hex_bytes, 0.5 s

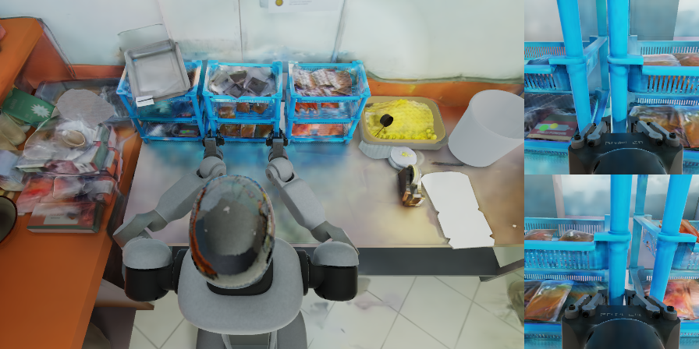R 68 1096 890, 1 33 95, 100 -1 -1, 25. L -211 1102 892, -10 34 93, 99 1 10, 25. Camera 1193, 0 86 51, 100 0 0

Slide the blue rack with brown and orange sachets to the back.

8168038607E7809818FFF81880885B80A80D7FFFFF
